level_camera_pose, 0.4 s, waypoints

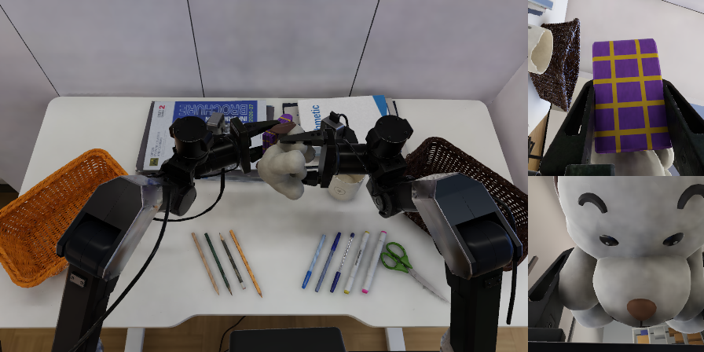R 53 634 390, -100 0 -1, 0 97 -26, 88. L 30 664 464, 90 7 42, -5 -96 27, 51. Camera 873, 1 87 49, 100 -2 0
R513658347400500499500597474088 L508666366590507542495404527051

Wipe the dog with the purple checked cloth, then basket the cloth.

R513659347400500500500597474062 L506663358586510550497403525028
